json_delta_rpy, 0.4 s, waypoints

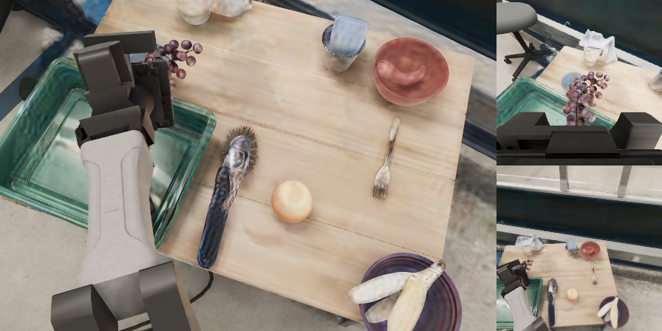R 451 273 117, 70 24 -67, 35 -93 4, 42. Camera 148 1 756, 37 12 -92, 31 -95 0

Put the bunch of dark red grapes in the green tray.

{"arm": {"position": {"x": -88.2, "y": 129.1, "z": -11.6}, "rotation": {"roll": 4.7, "pitch": 2.3, "yaw": -25.8}, "grip": 0.00}}
